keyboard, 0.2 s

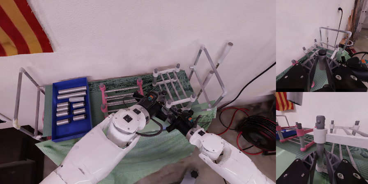R 133 772 346, -58 25 77, 80 3 59, 19. L 92 624 334, 56 47 69, 75 7 -66, 21. Camera 813, 0 87 50, 100 0 0

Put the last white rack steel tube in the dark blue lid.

R> d8 r3 s11 z21 L> a56 f4 s8 k5 e3 j10 x21
